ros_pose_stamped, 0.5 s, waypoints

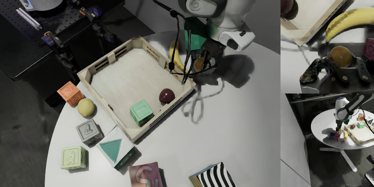R 675 181 26, 0 -1 -100, -61 79 -1, 57. Camera 764 -264 571, -30 34 -89, 75 66 0
pose: {position: {x: 0.6749, y: 0.1814, z: 0.0262}, orientation: {x: -0.325, y: 0.946, z: -0.003, w: 0.000}}
gripper: {position: 0.0569}

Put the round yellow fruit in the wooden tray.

pose: {position: {x: 0.6434, y: 0.1414, z: 0.1143}, orientation: {x: -0.325, y: 0.946, z: -0.002, w: 0.000}}
gripper: {position: 0.0167}
